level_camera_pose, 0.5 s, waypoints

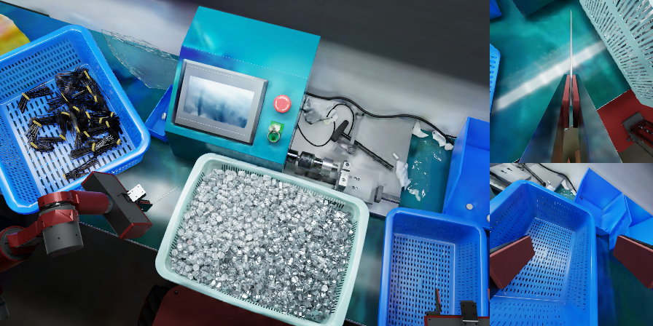R 449 928 78, 27 61 74, 93 -37 -3, 92. L -242 1011 295, 35 91 23, 64 -5 -77, 3. Camera 1096, 0 93 37, 100 0 0
R612732269527561574593463497092 L440753324535591523564495423003

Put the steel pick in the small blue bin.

L434723328510595530592502462001
